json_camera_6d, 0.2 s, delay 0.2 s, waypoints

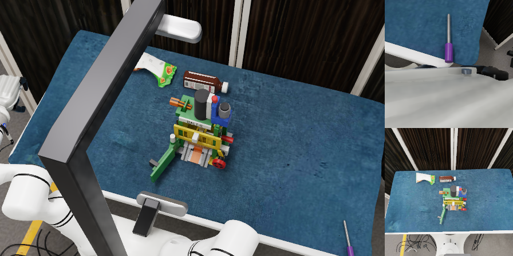R 475 395 1443, 0 -19 98, 100 -3 -1, 33, tips -14 74 140, -26 124 139, -27 81 80, -45 84 77, -63 89 72. L -497 -88 1483, 26 18 95, 6 -98 17, 47, tips 12 71 142, 25 134 141, 30 85 81, 49 88 78, 67 93 74. Camera 1502, 0 -50 -87
{"right": {"position": [0.475, 0.395, 1.443], "rotation": [-0.034, -0.981, -0.191, 0.999, -0.032, -0.011], "gripper": 0.033, "thumb": [-0.014, 0.074, 0.140], "index": [-0.026, 0.124, 0.139], "middle": [-0.027, 0.081, 0.080], "ring": [-0.045, 0.084, 0.077], "little": [-0.063, 0.089, 0.072]}, "left": {"position": [-0.497, -0.088, 1.483], "rotation": [-0.963, -0.008, 0.268, 0.056, -0.984, 0.171], "gripper": 0.047, "thumb": [0.012, 0.071, 0.142], "index": [0.025, 0.134, 0.141], "middle": [0.030, 0.085, 0.081], "ring": [0.049, 0.088, 0.078], "little": [0.067, 0.093, 0.074]}}

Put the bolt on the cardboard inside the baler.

{"right": {"position": [0.477, 0.396, 1.452], "rotation": [-0.030, -0.981, -0.192, 1.000, -0.029, -0.008], "gripper": 0.032, "thumb": [-0.014, 0.074, 0.140], "index": [-0.026, 0.124, 0.139], "middle": [-0.027, 0.081, 0.080], "ring": [-0.045, 0.084, 0.077], "little": [-0.063, 0.089, 0.072]}, "left": {"position": [-0.505, -0.089, 1.475], "rotation": [-0.967, -0.048, 0.250, 0.076, -0.992, 0.102], "gripper": 0.053, "thumb": [0.012, 0.072, 0.142], "index": [0.025, 0.134, 0.141], "middle": [0.030, 0.085, 0.081], "ring": [0.049, 0.088, 0.078], "little": [0.067, 0.093, 0.074]}}
